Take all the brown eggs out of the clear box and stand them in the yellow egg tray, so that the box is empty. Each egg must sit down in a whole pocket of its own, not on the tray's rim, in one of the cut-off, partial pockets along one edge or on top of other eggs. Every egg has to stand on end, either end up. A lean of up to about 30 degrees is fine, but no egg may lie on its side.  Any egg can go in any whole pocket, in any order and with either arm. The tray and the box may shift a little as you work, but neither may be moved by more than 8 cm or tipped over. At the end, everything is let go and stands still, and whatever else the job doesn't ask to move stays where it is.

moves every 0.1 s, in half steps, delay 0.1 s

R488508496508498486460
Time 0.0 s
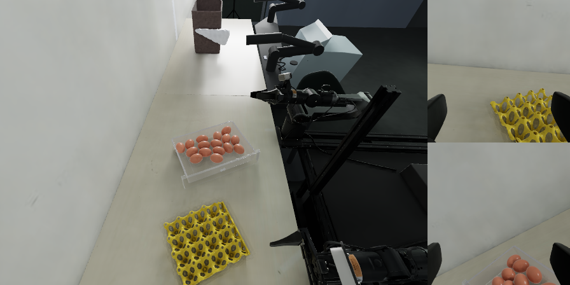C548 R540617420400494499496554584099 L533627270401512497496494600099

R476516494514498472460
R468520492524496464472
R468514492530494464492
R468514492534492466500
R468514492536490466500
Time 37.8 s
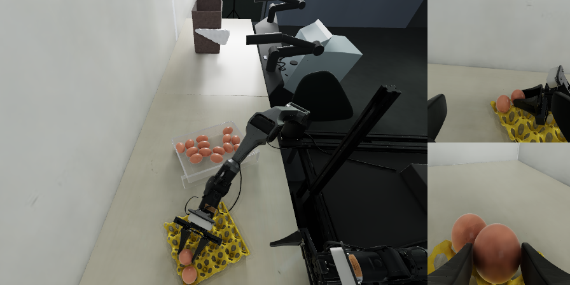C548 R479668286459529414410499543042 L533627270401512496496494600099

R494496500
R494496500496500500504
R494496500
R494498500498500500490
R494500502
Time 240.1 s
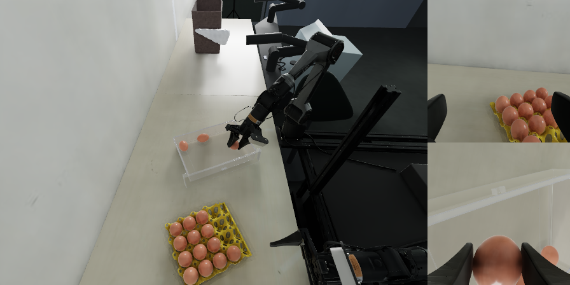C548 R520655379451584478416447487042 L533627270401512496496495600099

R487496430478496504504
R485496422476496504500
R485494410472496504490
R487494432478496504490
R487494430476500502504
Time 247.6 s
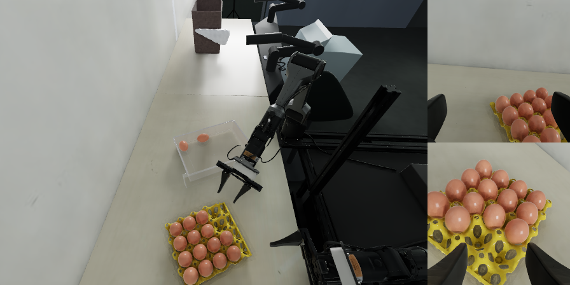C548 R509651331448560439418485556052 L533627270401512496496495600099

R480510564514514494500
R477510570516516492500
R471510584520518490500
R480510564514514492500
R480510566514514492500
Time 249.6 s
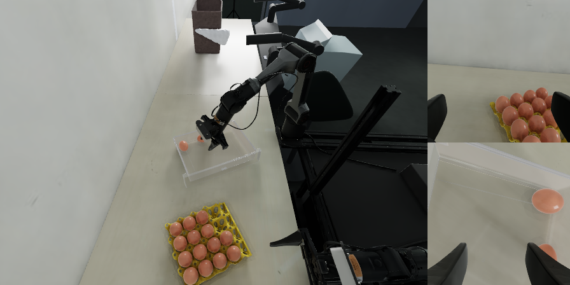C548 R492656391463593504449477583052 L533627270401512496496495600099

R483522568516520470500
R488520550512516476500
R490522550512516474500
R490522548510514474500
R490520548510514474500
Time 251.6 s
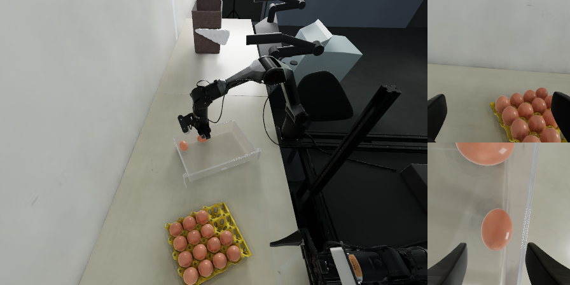C548 R486663412498597524462477590052 L533627270401512496496495600099

R500504500
hold
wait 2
R508516500500498498500
R516530502502498496500
R514540506502500496500
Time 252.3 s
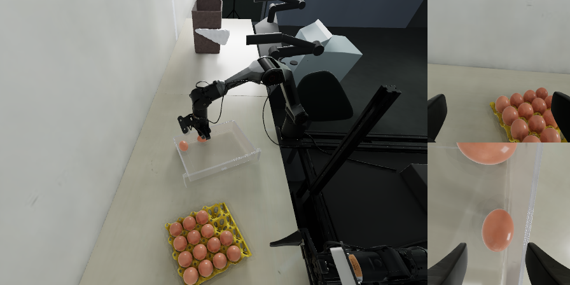C548 R488665412501597524461478590052 L533627270401512496496495600099

R506544510
R498540516502504500500
R494534520502506500500
R496532516504504498500
R498530510
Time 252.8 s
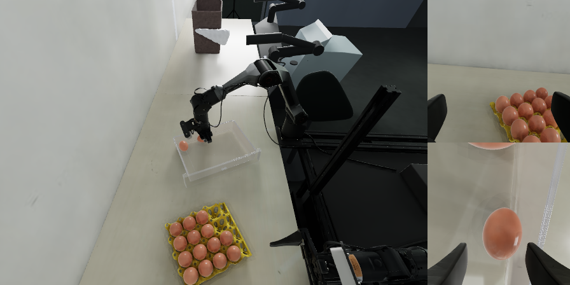C548 R489672414505597524462479590052 L533627270401512496496495600099

R496526506504500498500
R496524504
R496522504502500498500
R496520502
R496516502
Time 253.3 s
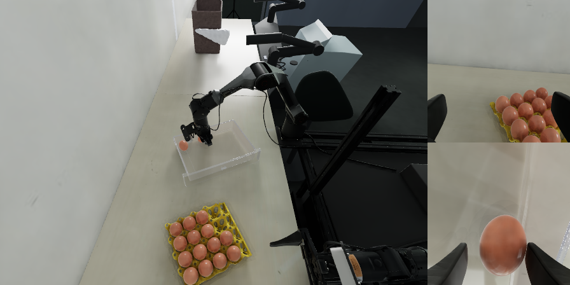C548 R490677415509596525461480590052 L533627270401512496496495600099

R496514500502500500500
R496510500502500502482
R496508500502500502482
R492504500502500504492
R494502500502500504494
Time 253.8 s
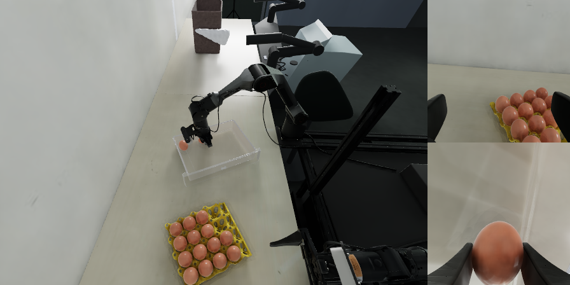C548 R490678415510596525461480590041 L533627270401512496496495600099

R494484496500498508493
R494468492500496514493
R494446488496494526504
R494428484492492536500
R494424482490490542490
R494428480490488544490
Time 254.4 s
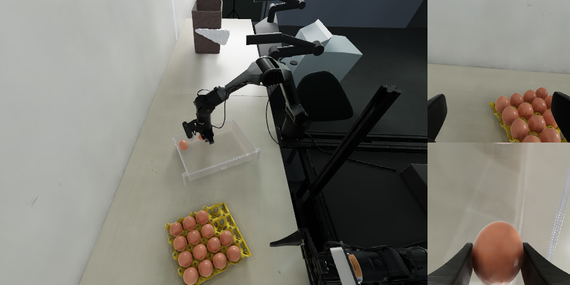C548 R490669413495597522462478590041 L533627270401512496496495600099

R496434480488488544504
R496436478488488544500
R494454484492492530500
R494472488496494518500
R496486494498496510500
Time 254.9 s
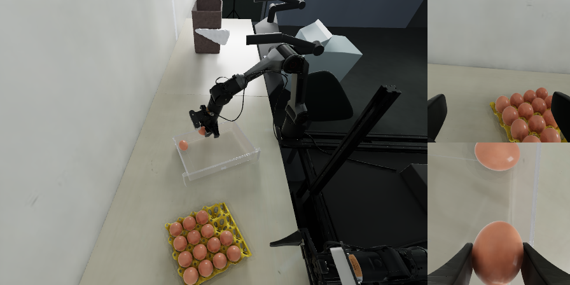C548 R490660410472595514462475589041 L533627270401512496496495600099

R498490496500498506500
R496490496
R496488496
R496490496
R498494498
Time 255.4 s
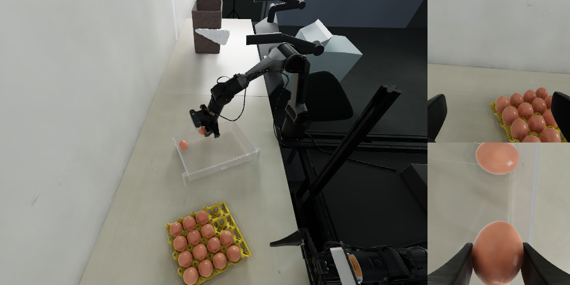C548 R490659410470594514461475589041 L533627270401512496496495600099

hold
hold
hold
hold
R504496470498490506500
R508492440496480512500
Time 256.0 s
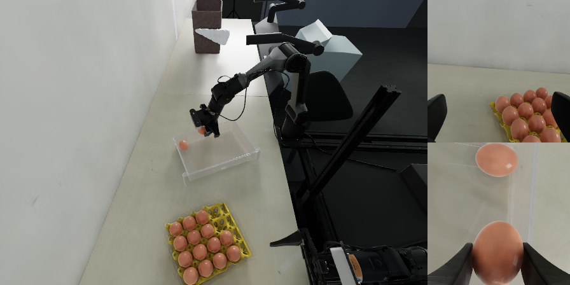C548 R490658407468594513459474588041 L533627270401512496496495600099

R506494444496482512500
R506492438494480514500
R509492432492476516500
R508492438492478516500
R509492428492476518500
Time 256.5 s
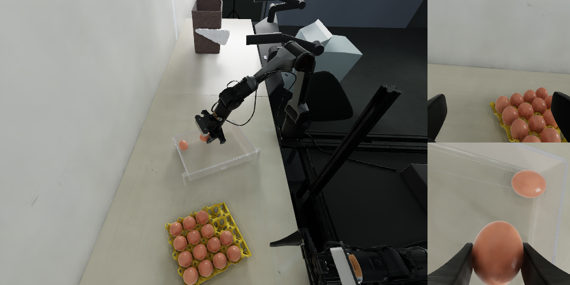C548 R492657395458591503449474582041 L533627270401512496496495600099

R509492422490474520500
R506492434490478516500
R507492428488478516500
R509492422486476518500
R509492432488478516500
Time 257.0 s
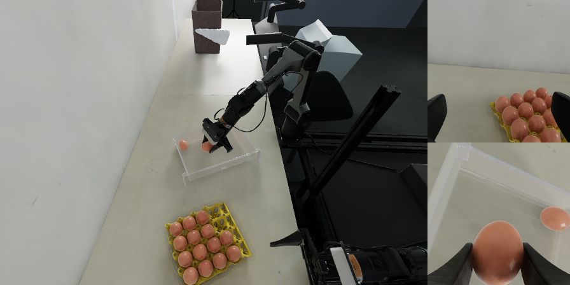C548 R494656379448584487438473574041 L533627270401512496496495600099

R509492428486476516500
R509492422484476518500
R509492430484478516500
R511492424482478516500
R511494420480476516500
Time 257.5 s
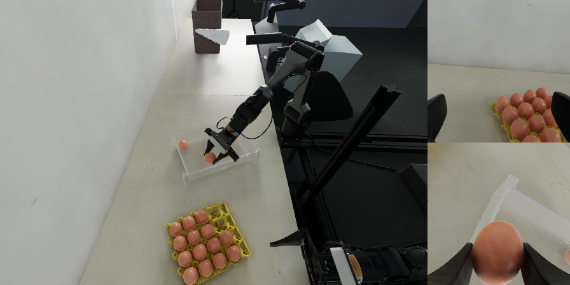C548 R496655365443577471431473567041 L533627270401512496496495600099

R509498432484480512500
R511502426482478512500
R513506422480476512500
R510508434482480510500
R513508428480480510500
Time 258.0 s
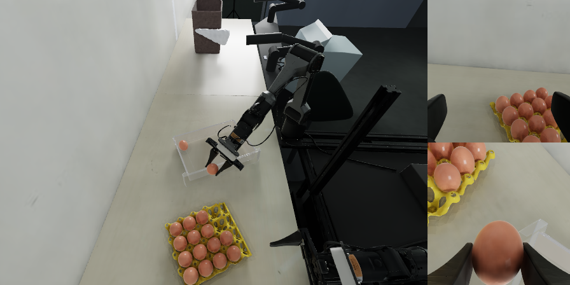C548 R499653350441565452423474559041 L533627270401512496496495600099

R513508422476478512500
R508508436480482510500
R511508432478482510500
R513510426474480510500
R508510442480484508500
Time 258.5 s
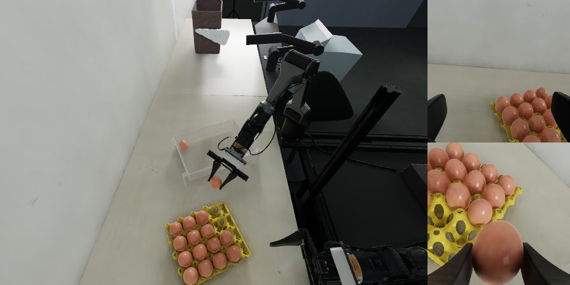C548 R502654334446551433417478551041 L533627270401512496496495600099

R506508436476482508500
R507508428470480510500
R509512418462476510500
R511514418460476508500
R506508444472484506500
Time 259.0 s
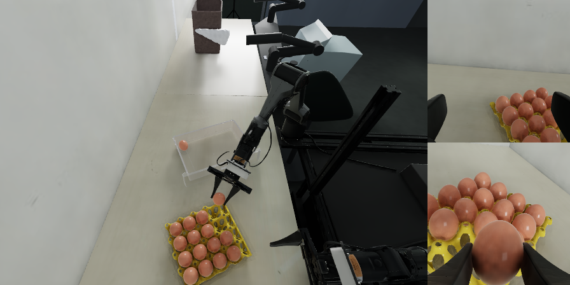C548 R504657322454534418411484543041 L533627270401512496496495600099

R504512454474486504500
R500516460476488502500
R502520460476488502500
R500516472482492502500
R498516478488494500500
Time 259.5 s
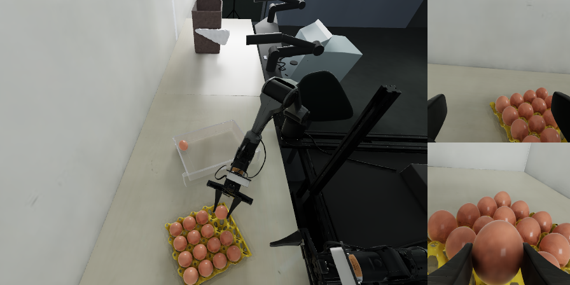C548 R506661314461521410408489538041 L533627270401512496496495600099

R496516484492496500500
R498516486494498500500
R498518488
R496514488496498500500
R494514490
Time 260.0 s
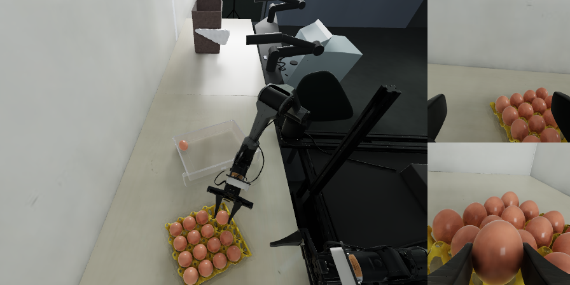C548 R506664311463518409407491536041 L533627270401512496496495600099

R494516494
R496516494
R496512496
R494506498
R494502498
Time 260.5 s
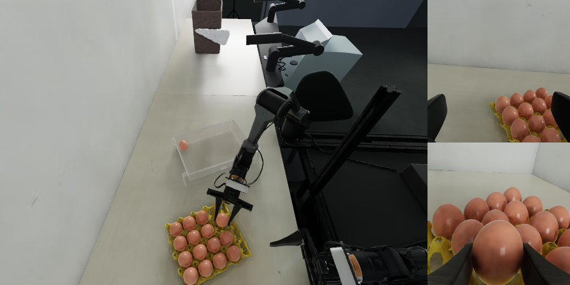C548 R506666311464518409407492535041 L533627270401512496496495600099

R494500498
R494502498
R494502498
R496502498
hold
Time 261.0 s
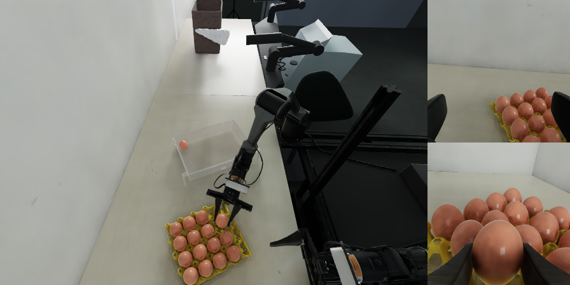C548 R506666310464517408407492535041 L533627270401512496496495600099

hold
hold
R498500500502500498514
R498500500502500498513
R500498502500500498508
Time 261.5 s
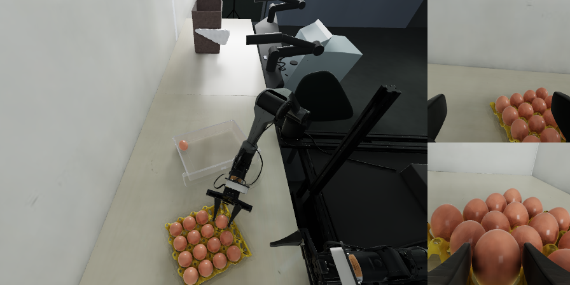C548 R506666310464517408407491535053 L533627270401512496496495600099

R502498502
R504480508504504500500
R506462514508506500500
R506450530520512498500
R508448542528518496500
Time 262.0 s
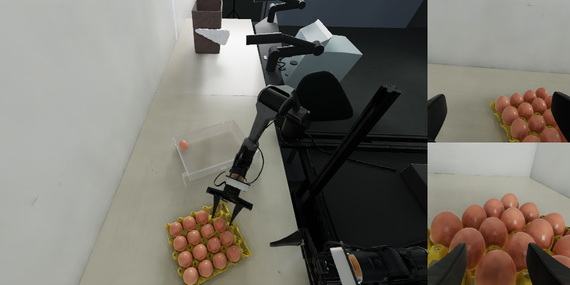C548 R506660312462519410408490537054 L533627270401512496496495600099

R510454552534522494500
R512462558538524490500
R512470564538524488500
R514474566538524484500
R510488548526518488500
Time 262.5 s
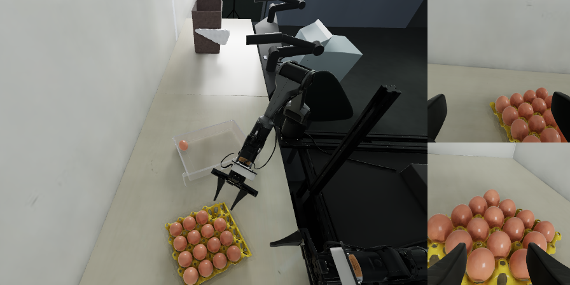C548 R508649323449541424414483548054 L533627270401512496496495600099

R508502530516510492500
R506510518508504494500
R506510512506502496500
R506508510
R506506508
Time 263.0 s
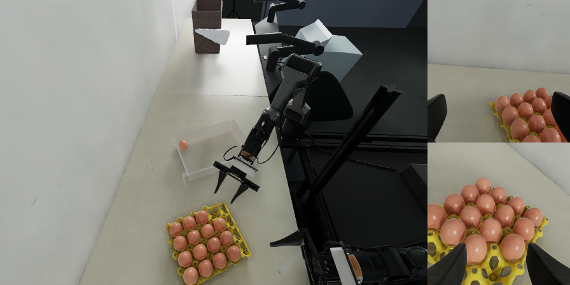C548 R508649325448546428415483550054 L533627270401512496496495600099

R506504508
R504502504
hold
hold
hold
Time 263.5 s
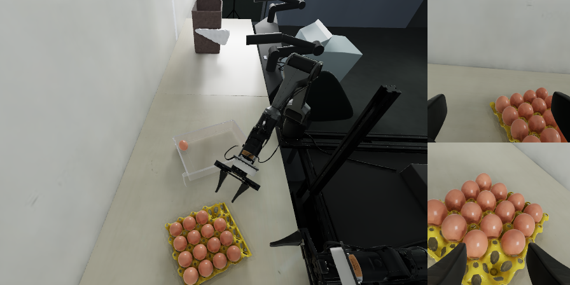C548 R509649325448547428415483550054 L533627270401512496496495600099

R484504528510504504500
R470506554518506506500
R472506550518506506500
R466508558522508506500
R464510564528506508500
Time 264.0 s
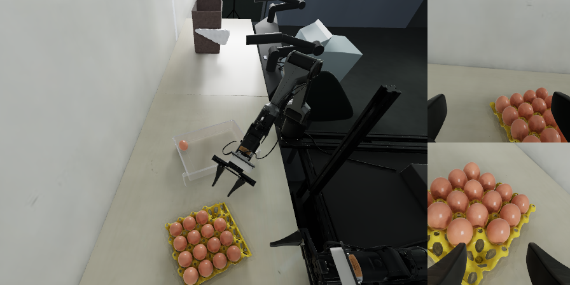C548 R504650334444552436418474551054 L533627270401512496496495600099

R464510564528506506500
R461510570532506506500
R457510572534504506500
R460504562530502506500
R458500564532502506500
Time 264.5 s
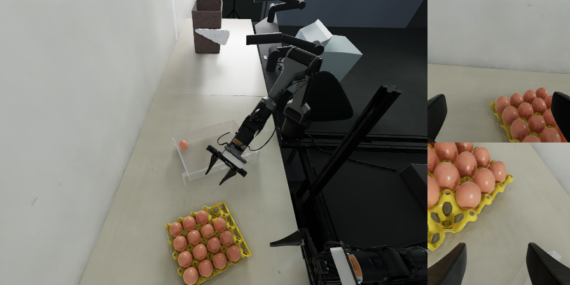C548 R497653348441564451420462547054 L533627270401512496496495600099

R453500568534502506500
R460498556528500506500
R460500560532500504500
R456502566538500502500
R464500552530500502500
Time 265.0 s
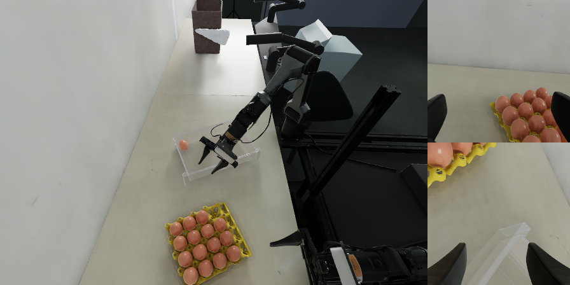C548 R491654360438571465422451538054 L533627270401512496496495600099

R464506556532498498500
R462512562536500496500
R455514572542498494500
R455518578546498492500
R457520578548496490500
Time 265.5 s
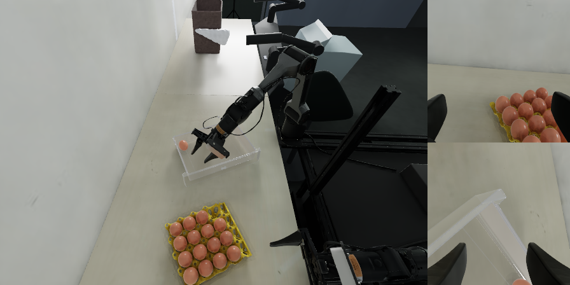C548 R484654372440578483420445524054 L533627270401512496496495600099

R457520576548494486500
R459520576546492482500
R461522576544490480500
R465524572540490474500
R467524568536488472500
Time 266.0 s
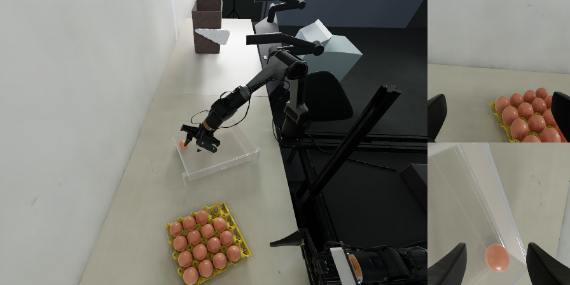C548 R475657388451587507413451499054 L533627270401512496496495600099

R470524564532486470500
R474524558528488470500
R482522546520490474500
R486522538514492478500
R488520532510494482500
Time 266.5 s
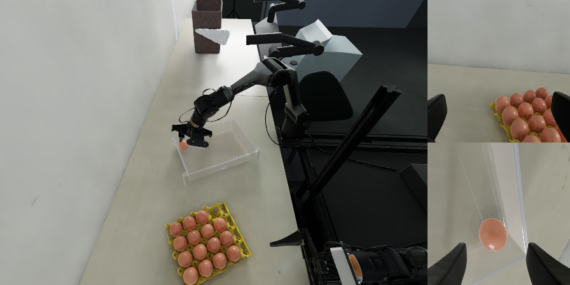C548 R471660397466592517407468485054 L533627270401512496496495600099

R488518528508496486500
R490516524508498488500
R490516522506498490500
R492516522506498490500
R492516524506498490500
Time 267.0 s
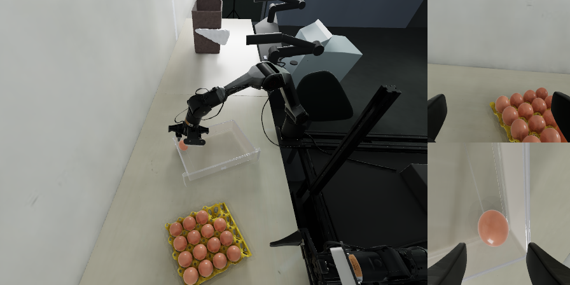C548 R468661400471594519405474480054 L533627270401512496496495600099

R492514522506500490500
R494512518504500492500
R498510512
R498510508
R498510508
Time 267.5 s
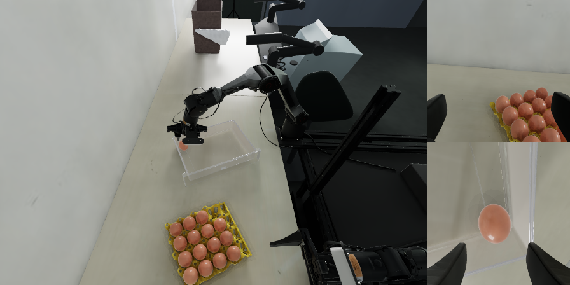C548 R468662401473594520405478479054 L533627270401512496496495600099

R498508508
R498508508
R498508506
R500504504
hold
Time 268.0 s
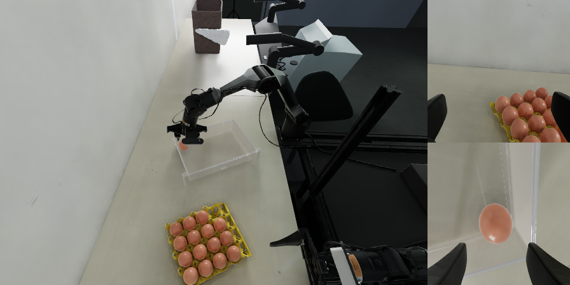C548 R468663402474594521405479479054 L533627270401512496496495600099

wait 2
R496520504496492498495
R494540508492482498495
R492558510488474498500
R488568506486468500500
R486560502490476502500
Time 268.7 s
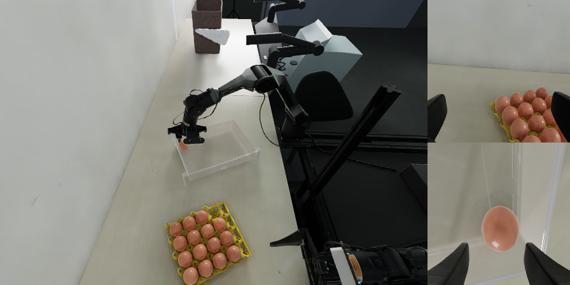C548 R467671405475596512407480468049 L533627270401512496496495600099

R488550498494484502500
R490536496496492500500
R496530498
R498520498500498500485
R494506498500500502485
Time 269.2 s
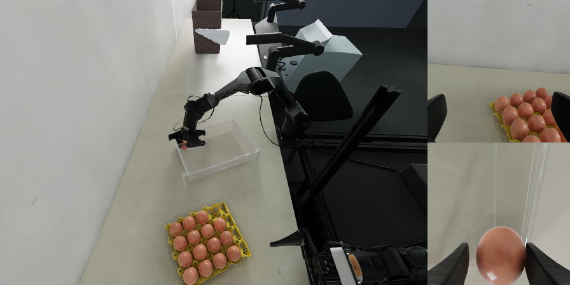C548 R466678405476597509409481464042 L533627270401512496496495600099

R494500498500500504493
R494500496498500504493
R498482494498500508493
R500464492498502512490
R504444490496508522490
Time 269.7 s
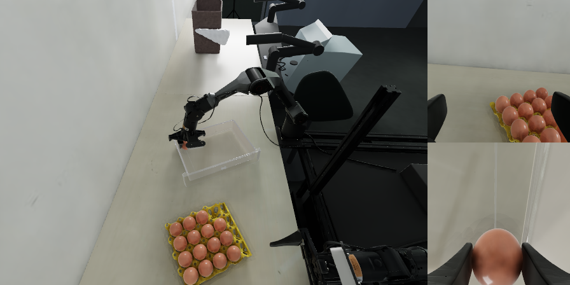C548 R467676405474596509409478466042 L533627270401512496496495600099

R504426486492516532490
R502422484490518538490
R500422482486518540490
R498428480482518540490
R498432476480516540490
